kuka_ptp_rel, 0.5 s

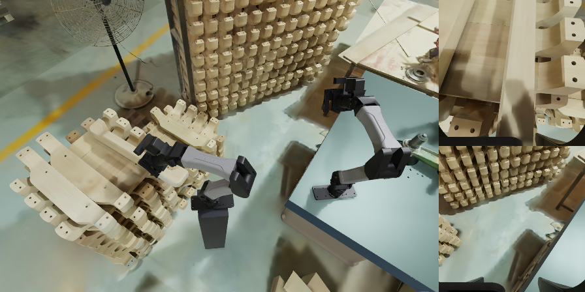R joints -1 71 71 -42 1 0, 332 -299 234, 74 -2 -67, -2 -100 1, 74. L joints 63 57 50 -39 1 4, 120 525 161, 34 60 -72, 86 -51 -3, 62. Camera -394 301 1109, 54 -5 -84, -9 -100 1

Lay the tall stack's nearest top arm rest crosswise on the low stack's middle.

L: PTP_REL {A1 -0.77, A2 14.89, A3 8.98, A4 5.63, A5 -0.34, A6 -0.88}
L: GRIP(62.1)
